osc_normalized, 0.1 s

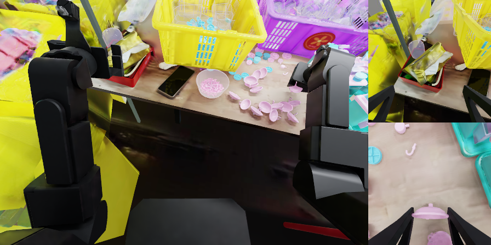R 624 -385 39, 36 -12 -93, -44 -89 -6, 47. L 581 239 210, 91 1 -40, -2 -100 -7, 99. Base. Camera 216 27 483, 50 -1 -87, 0 -100 1

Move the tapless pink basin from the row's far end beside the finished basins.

[0.003, -0.009, -0.002, -0.003, -0.010, 0.036, 0.16, 0.000, 0.000, 0.000, 0.000, 0.000, 0.000, -0.98, 0.000, 0.000, 0.000]
